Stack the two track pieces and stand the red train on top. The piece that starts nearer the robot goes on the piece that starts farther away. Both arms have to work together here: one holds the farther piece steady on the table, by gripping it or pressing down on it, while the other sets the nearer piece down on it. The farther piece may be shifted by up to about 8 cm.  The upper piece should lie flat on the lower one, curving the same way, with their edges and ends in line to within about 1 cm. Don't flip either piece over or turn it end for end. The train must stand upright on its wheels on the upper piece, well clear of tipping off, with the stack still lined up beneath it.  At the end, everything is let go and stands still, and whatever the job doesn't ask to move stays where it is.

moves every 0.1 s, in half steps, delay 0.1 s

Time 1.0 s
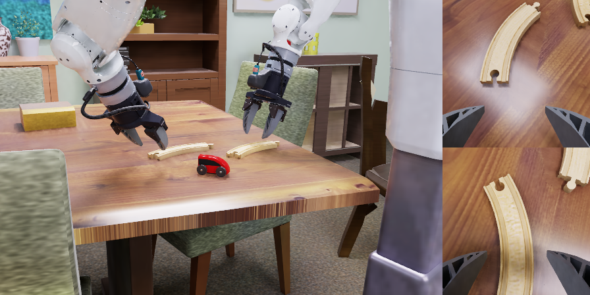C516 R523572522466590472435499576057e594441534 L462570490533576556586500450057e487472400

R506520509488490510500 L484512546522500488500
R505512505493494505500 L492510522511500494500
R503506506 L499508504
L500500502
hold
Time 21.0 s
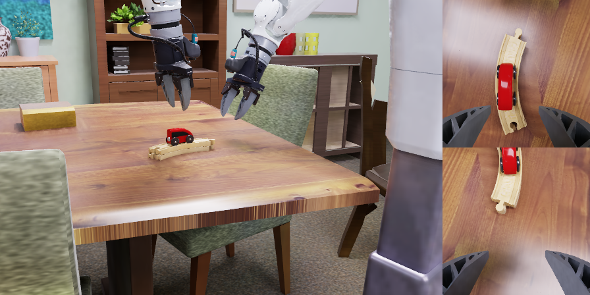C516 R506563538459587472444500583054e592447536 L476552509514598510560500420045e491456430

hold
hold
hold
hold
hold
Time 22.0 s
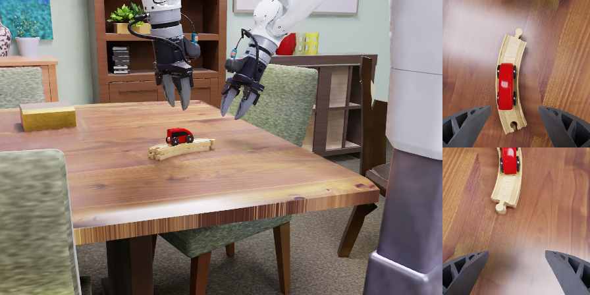C516 R506563538459587472444500583054e592447536 L476552509514599510560500420045e491456430

done
